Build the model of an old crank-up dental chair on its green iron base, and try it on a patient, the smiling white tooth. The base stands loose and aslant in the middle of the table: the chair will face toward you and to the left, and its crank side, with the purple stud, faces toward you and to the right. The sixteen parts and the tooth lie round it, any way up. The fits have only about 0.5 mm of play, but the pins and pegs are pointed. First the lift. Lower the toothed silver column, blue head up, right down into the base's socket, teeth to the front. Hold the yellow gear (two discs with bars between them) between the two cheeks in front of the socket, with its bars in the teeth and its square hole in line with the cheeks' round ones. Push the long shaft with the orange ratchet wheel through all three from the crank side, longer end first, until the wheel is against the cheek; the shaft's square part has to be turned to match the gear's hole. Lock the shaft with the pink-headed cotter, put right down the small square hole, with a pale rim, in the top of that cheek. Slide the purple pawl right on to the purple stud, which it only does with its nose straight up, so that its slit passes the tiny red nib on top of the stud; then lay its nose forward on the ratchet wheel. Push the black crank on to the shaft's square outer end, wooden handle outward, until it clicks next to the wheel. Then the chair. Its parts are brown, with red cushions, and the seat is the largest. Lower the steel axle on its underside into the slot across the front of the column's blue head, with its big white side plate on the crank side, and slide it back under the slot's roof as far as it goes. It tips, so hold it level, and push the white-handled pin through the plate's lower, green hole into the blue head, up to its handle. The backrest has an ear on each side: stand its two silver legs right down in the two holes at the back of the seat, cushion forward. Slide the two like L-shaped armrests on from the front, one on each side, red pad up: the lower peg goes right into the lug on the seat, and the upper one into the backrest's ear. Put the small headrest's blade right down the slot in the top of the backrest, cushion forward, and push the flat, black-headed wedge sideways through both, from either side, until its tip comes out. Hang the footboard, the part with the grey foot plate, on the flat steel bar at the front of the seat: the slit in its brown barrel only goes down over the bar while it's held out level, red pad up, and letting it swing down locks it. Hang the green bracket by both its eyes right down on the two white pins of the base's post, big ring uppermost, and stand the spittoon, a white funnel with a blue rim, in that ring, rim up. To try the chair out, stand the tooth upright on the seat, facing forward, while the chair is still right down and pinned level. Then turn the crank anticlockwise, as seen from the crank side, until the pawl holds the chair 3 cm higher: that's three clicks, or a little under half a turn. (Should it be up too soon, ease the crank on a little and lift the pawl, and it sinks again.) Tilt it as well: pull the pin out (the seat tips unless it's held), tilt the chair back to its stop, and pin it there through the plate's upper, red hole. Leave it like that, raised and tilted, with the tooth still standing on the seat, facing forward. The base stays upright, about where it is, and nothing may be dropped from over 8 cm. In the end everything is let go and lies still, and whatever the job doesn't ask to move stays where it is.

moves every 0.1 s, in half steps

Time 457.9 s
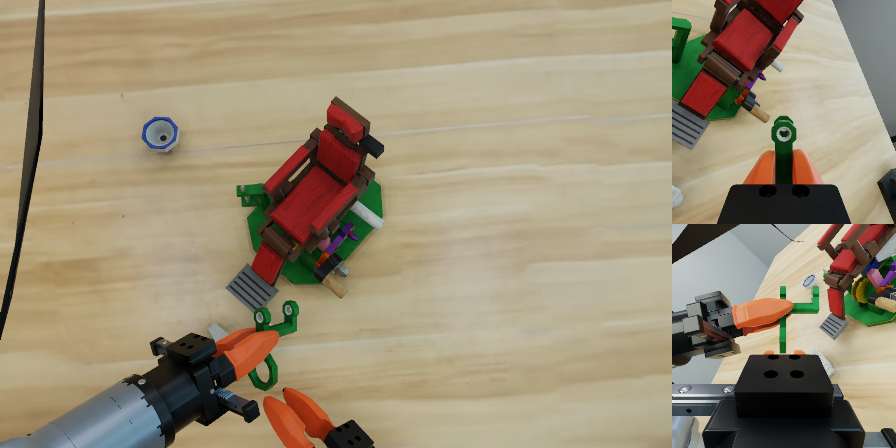C573 R485650252433532567435430469018 L483648265564555554425560527012

R519496496501498494500 L496500499502502502490
R526496505501500490500 L494498499501504504490
R529494508501500490500 L494498499501504504490
R529494510502498488500 L494496501501502504490
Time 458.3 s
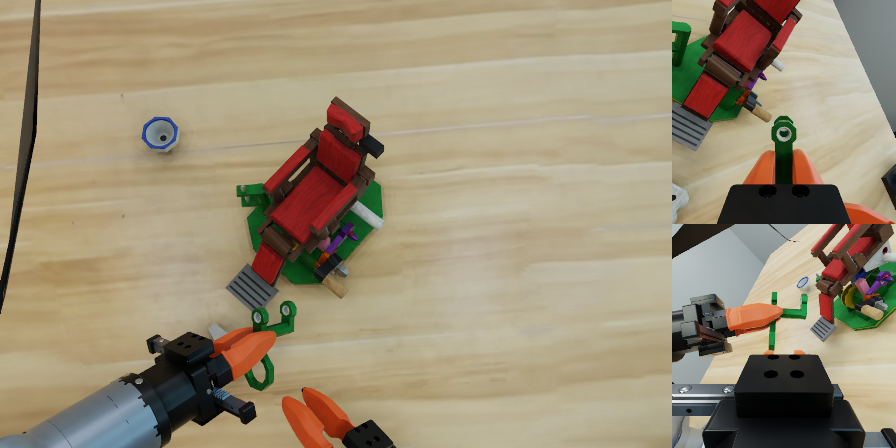C573 R490649253435536567431435468018 L482648265563557553424558529012

R525496509499498490500 L494498501499502504490
R525496511499500492500 L496498501501504504490
R527498511499502492500 L496500503503504506490
R527496513499502494500 L496500503501504506490
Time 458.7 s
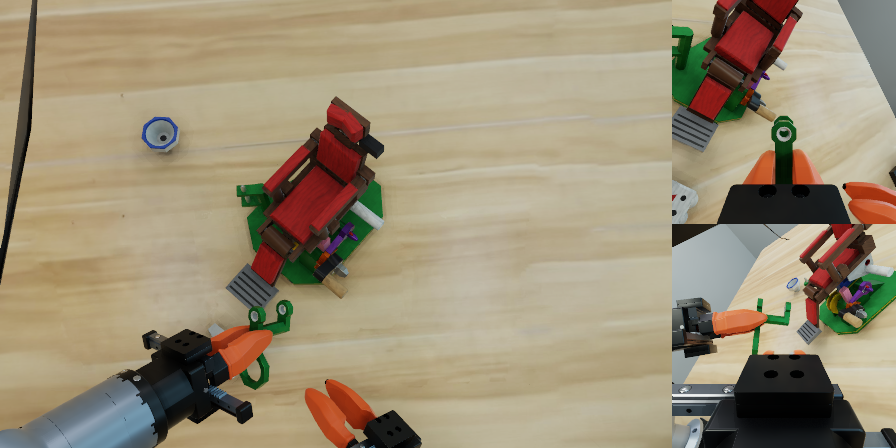C573 R495648255438541567427440468018 L481648266563558552423554532012

R527496513497500494500 L496500503501504506490
R529498514497500492500 L494500503501504506490
R529498514499500492500 L494500503501506506490
R529498514499500492500 L495500505501506506490
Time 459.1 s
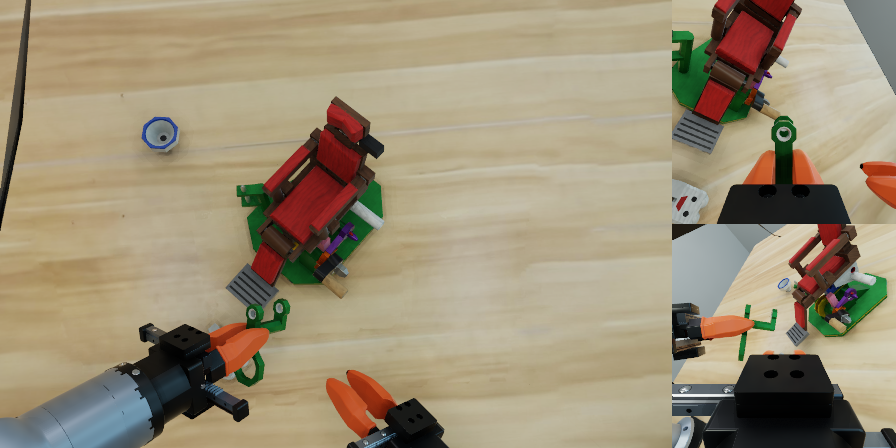C573 R500648257440546566424444469018 L480648266562561550421550536012

R519498510 L498500504
R517498510499502496500 L496502503501502504490
R525500511497502496500 L493504505501506506490
R527498513497502496500 L493502507501506508490
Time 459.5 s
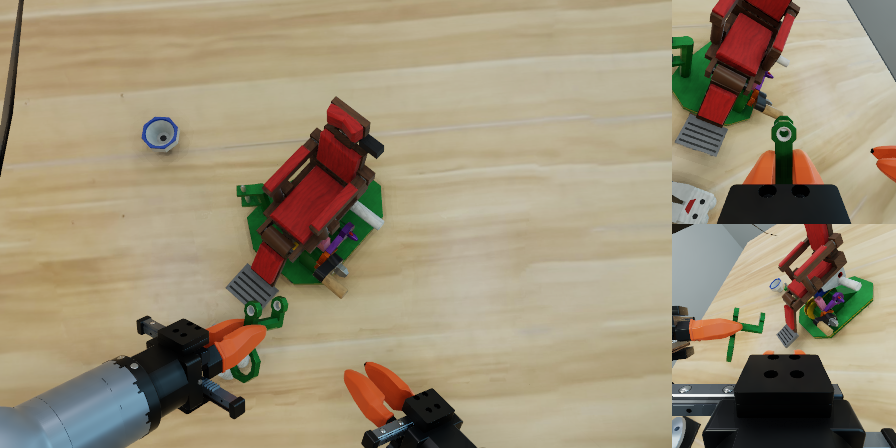C573 R505648259442549565421446470018 L479648267561562548421547540012

R528500516497502496500 L491504509501504508490
R528498516495502495500 L493504509501506508490
R530498516495502493500 L493504509501506508490
R526496515497502496500 L493502509501506508490
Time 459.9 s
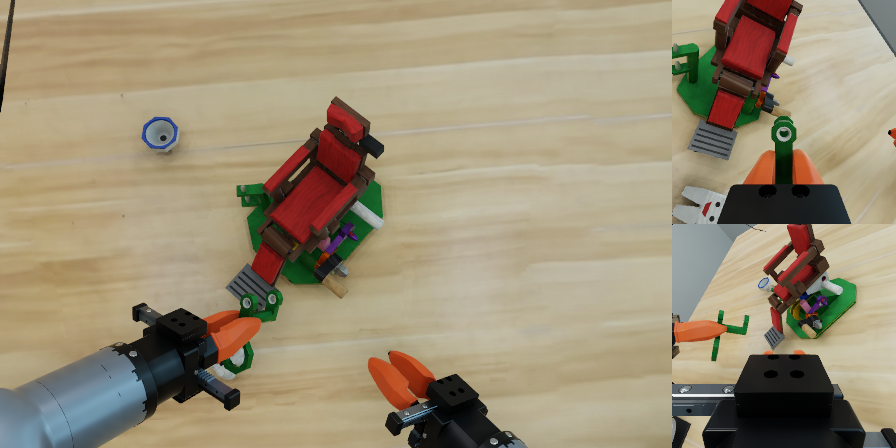C573 R510648262445553564419448473018 L478648269560565547420542544012

R517498510 L496504503499504504490
R519500510498502498500 L493504509499504504490
R527502511497502496500 L488508513499508510490
R529500514495504495500 L488506517501508510490
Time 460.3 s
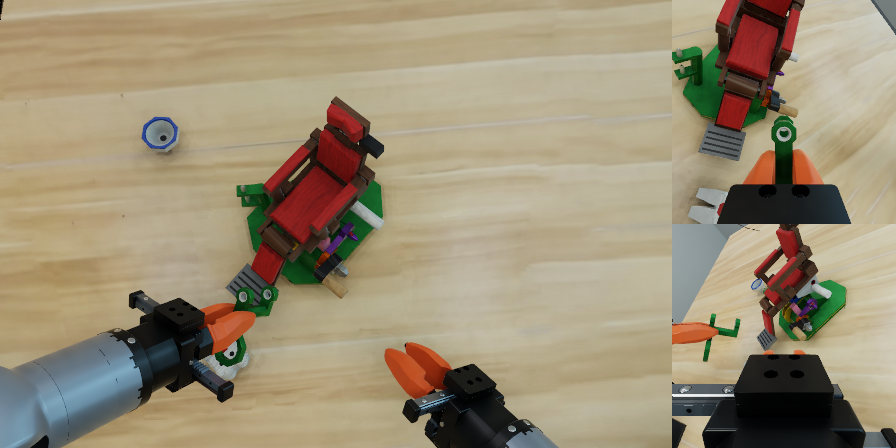C573 R514648264447556563417449475018 L476648271559568544421537548012

R528500516495504495500 L490506517501508510490
R526496515494504497500 L488508517499508510490
R523498513 L490504513499504508490
R517498510498502502500 L488506517499506508490
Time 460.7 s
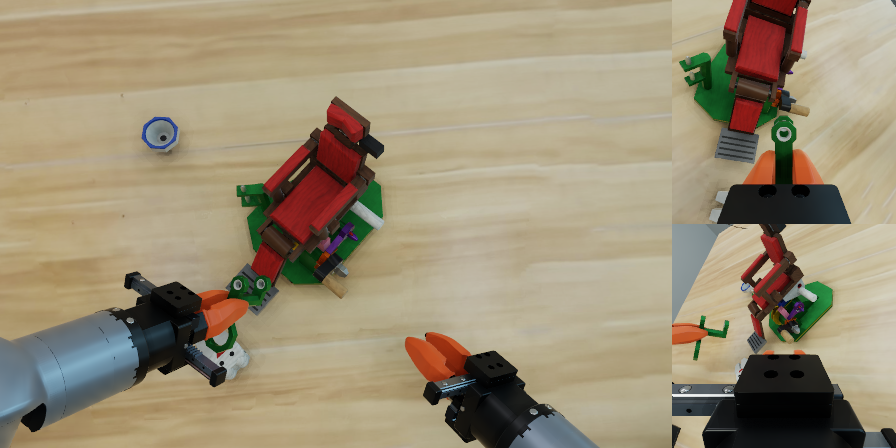C573 R519647266449559563416449479018 L474649274557572540422532553012

R519500508 L487508523501510510490
R519500508498504502500 L485510526500510512490
R519500508 L485510524498510512490
R515502508 L487508521499506508490
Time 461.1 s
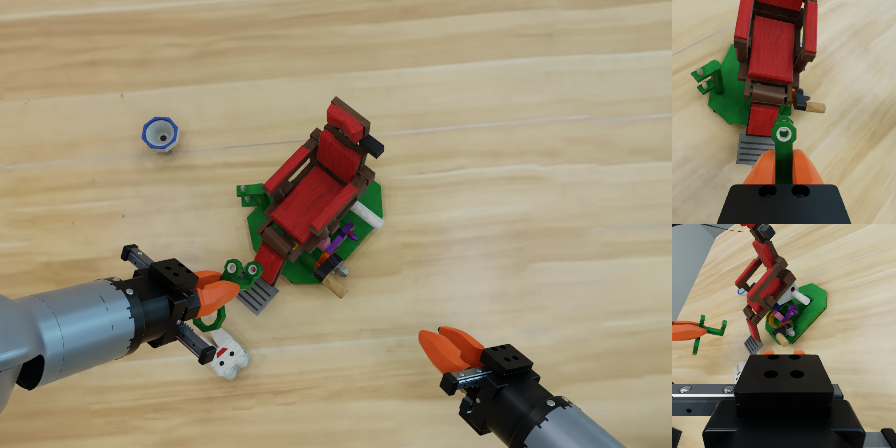C573 R522647267449559563417448481018 L472650279554576537424525560012

R509502505 L487508521499508508490
R504500502 L487510521499510510490
R504500501 L487512527499508510490
L487512525497510510490
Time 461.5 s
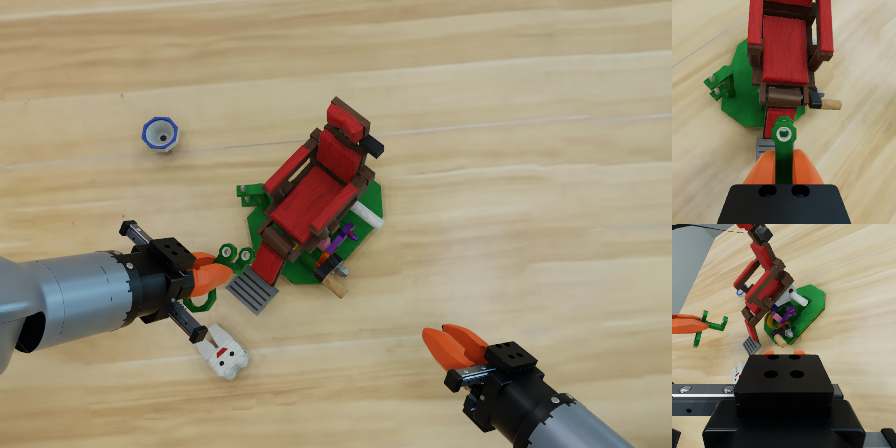C573 R523647268449559563417448481018 L469652283551580532427520565012

L485510524497510510490
L487510525499510508490
L487512525499510508490
L487512525499510510490
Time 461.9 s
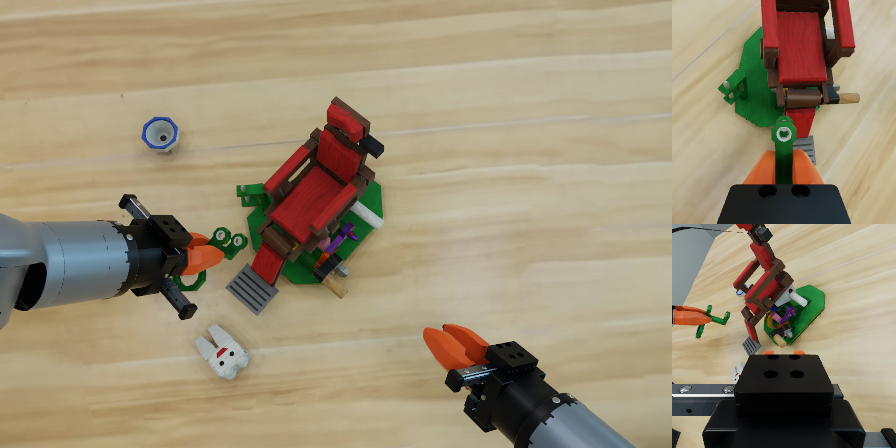C573 R523647268449559563417448481018 L466654288548583528432516571012

L487512525499512510490
L489510521499510508490
L489510523499510508490
L489512523499514510490
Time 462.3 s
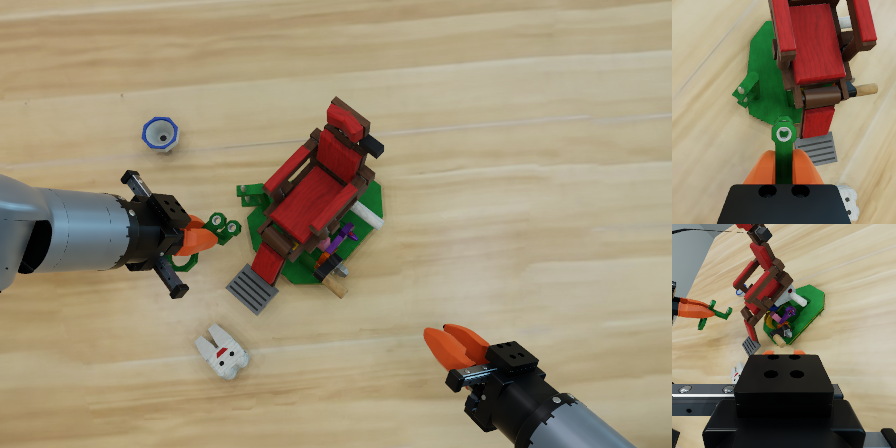C573 R523647268449559563417448481018 L464655293545586524438511578011

L489514525499514510490
L489512525499514508490
L492508515497508506490
L492510515497508506490
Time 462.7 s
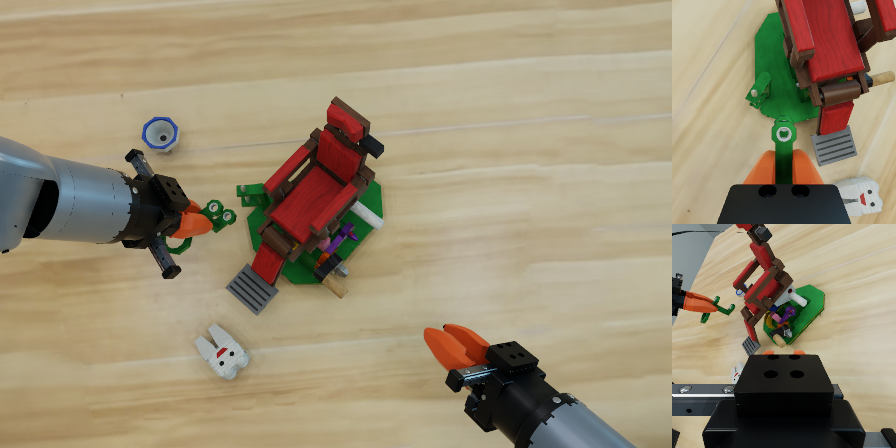C573 R523647268449559563416448481018 L462657297542589519445508583011

L491512521499516508490
L491514525499516510490
L494512519499512508490
L492512517499514508490
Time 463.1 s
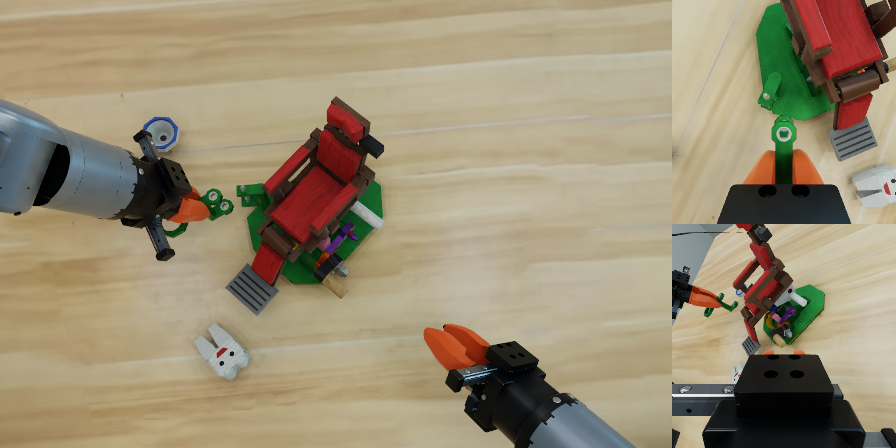C573 R523647268449559563416448481018 L461659302539591514455505589011

L492512517499516508490
L494512517499514508490
L494510513499514506490
L497508510499508504490
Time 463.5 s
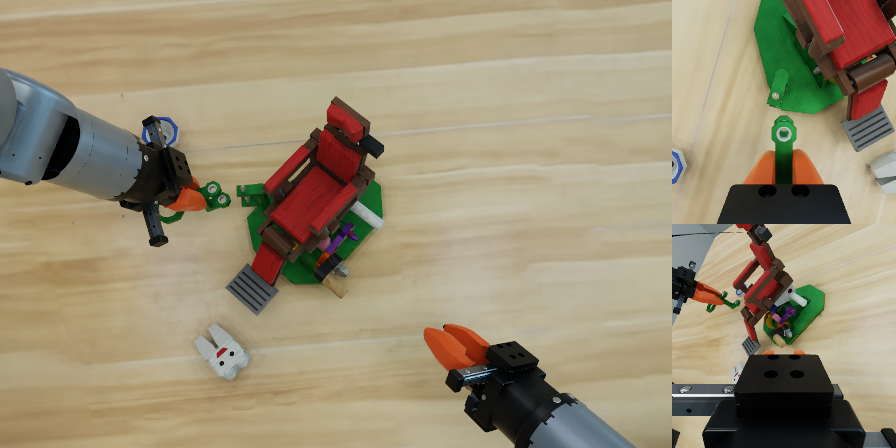C573 R523647268449559563416448481018 L460660305535593511464503593011

L497508508499508504490
L497508508499514506490
L497508510497514506490
L497508510497512506490
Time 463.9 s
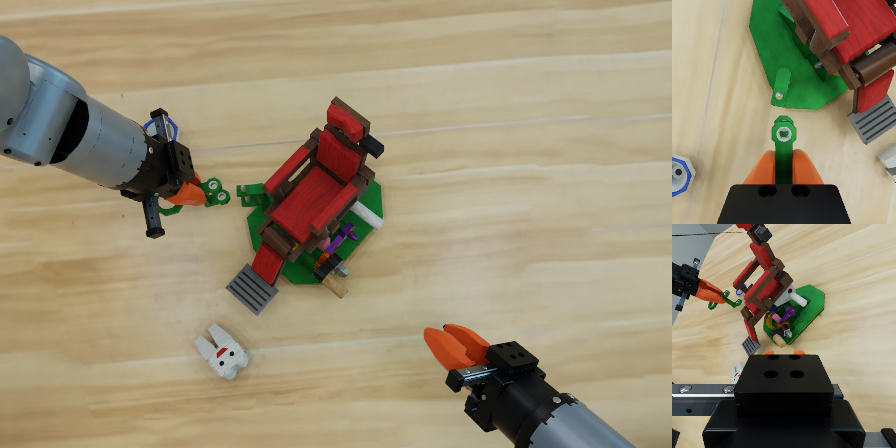C573 R523647268449559563416448481018 L459661307533594507473502596011

L497508508499510504490
L497506506500506502490
L498506504499506504490
L499508506499510504490
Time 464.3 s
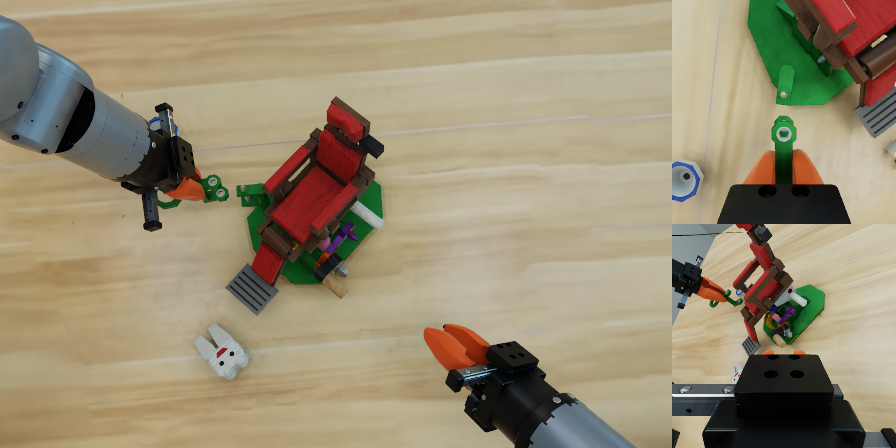C573 R523647268449559563416448481018 L459662309531595506479501598011

L501510504498512504490
L501510504497512506490
L499508504499510504490
L504508502500508502490
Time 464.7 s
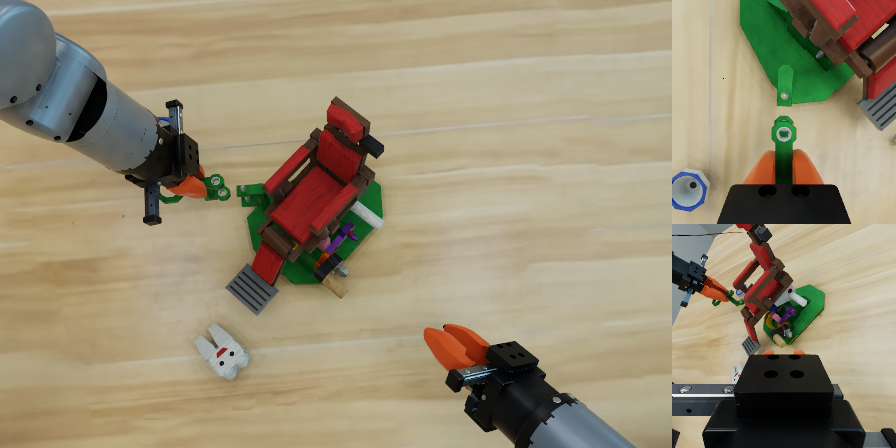C573 R523647268449559563416448481018 L459663310529596503487501599011

L504508502500506502490
L504508502500506502490
L504508502498506502490
L504508501
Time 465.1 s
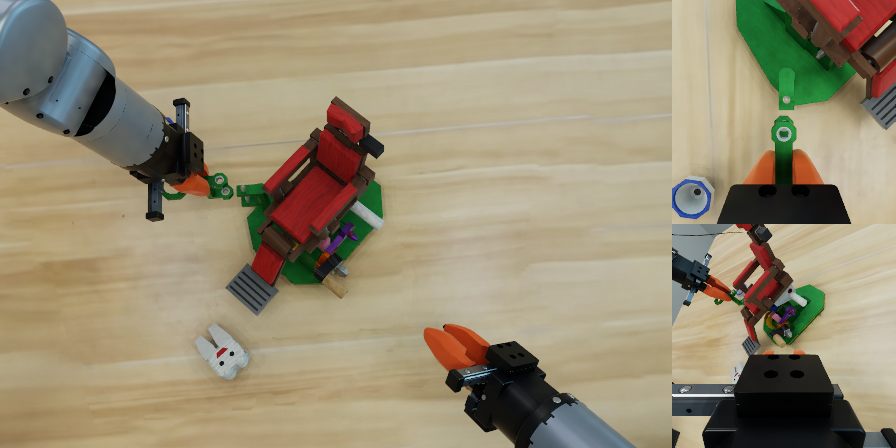C573 R523647268449559563416448481018 L460665311528596501491501600011

L502506498
hold
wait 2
L506502497
L512504498
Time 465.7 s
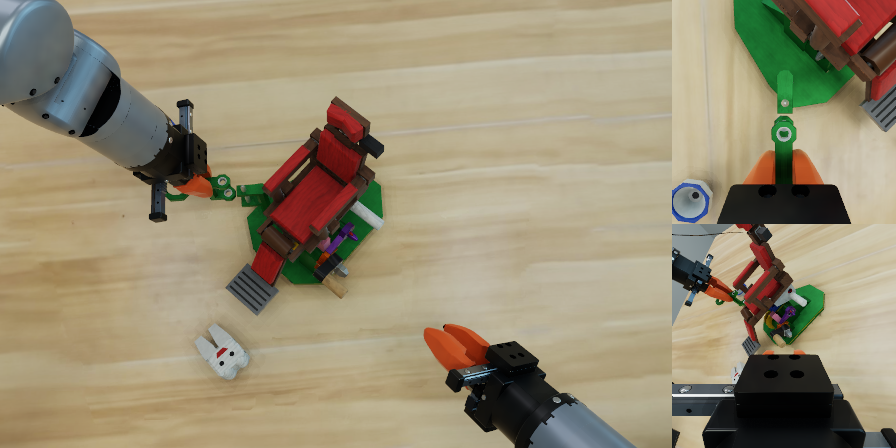C573 R523647268449559563416448481018 L461665310528596501491502600011

L514502498
L514500500
L514500502
L514502502
